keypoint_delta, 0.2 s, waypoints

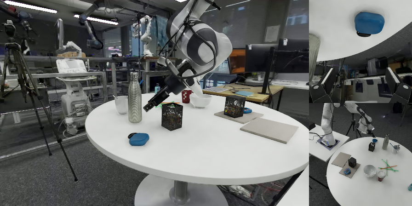R -27 163 545, -74 66 10, -15 -2 -99, 87. Camera 300, 0 26 97, 100 -1 0

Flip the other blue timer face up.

R484525489496486513489490506
